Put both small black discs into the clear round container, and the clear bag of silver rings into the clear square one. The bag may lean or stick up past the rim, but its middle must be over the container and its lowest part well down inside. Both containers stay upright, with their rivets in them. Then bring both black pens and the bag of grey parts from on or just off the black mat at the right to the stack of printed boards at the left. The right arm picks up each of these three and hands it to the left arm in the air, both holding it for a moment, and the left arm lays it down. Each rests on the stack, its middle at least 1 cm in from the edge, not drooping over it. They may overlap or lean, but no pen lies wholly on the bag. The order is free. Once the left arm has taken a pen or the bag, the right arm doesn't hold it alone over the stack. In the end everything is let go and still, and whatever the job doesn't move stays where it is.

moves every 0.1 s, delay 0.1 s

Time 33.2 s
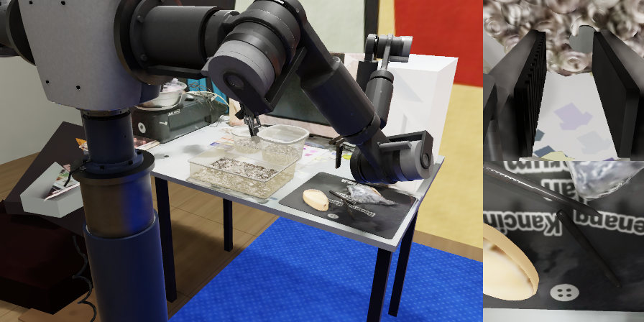C523 R574617495496600498582502443074e565584437 L513628596522597509461500592024e417535564

hold
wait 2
L500501501500500500495
L500502502500500500495
hold
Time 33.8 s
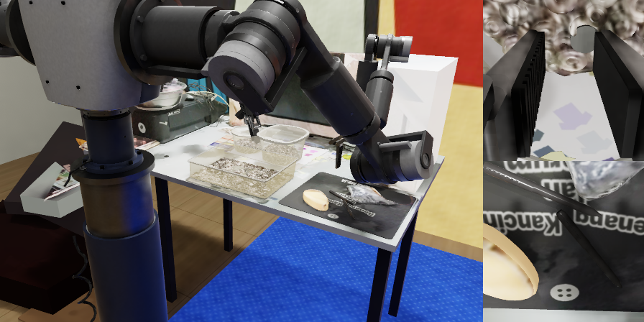C523 R574617495496600498582502443074e565584437 L513628597522597510461500592020e417535564

hold
L500501500
L500501500
hold
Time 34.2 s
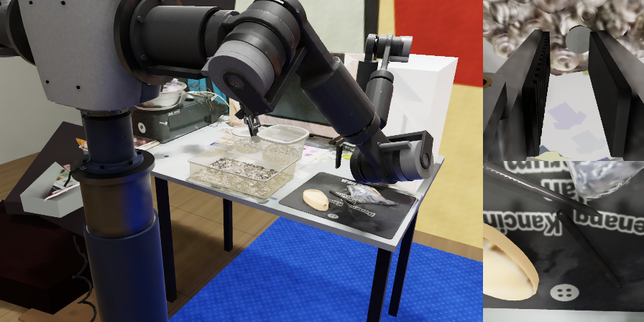C523 R574617495496600498582502443074e565584437 L513628597522597510461500592019e417535564

L500501499500500500494
L500501500500500500494
hold
Le498498503
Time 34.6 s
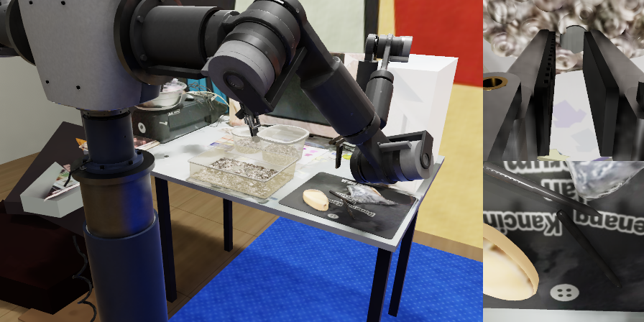C523 R574617495496600498582502443074e565584437 L513628597523597510461500592013e417535564

Le498498503
L498500503
hold
hold
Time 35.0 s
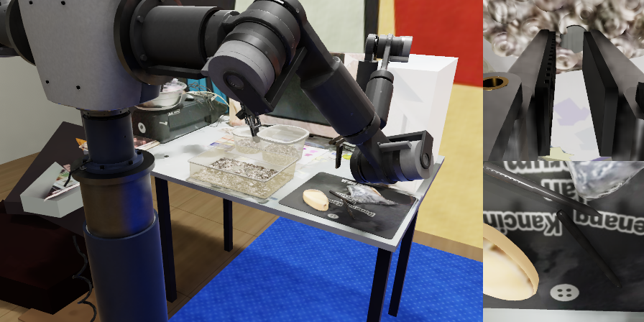C523 R574617495496600498582502443074e565584437 L514628597523597510461500592013e417535564

hold
hold
L500496500
L500492500
L500494501500500500509
